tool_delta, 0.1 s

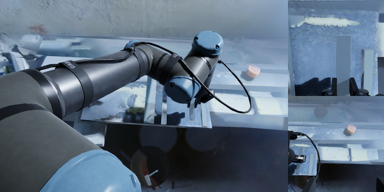R 372 341 288, 4 88 47, 100 -1 -6, 88. L 169 674 385, 6 100 1, 99 -6 -9, 22. Camera 762, -2 85 53, 100 2 0

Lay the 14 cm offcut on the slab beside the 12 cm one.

R500500500500500500501 L498501516499499499479
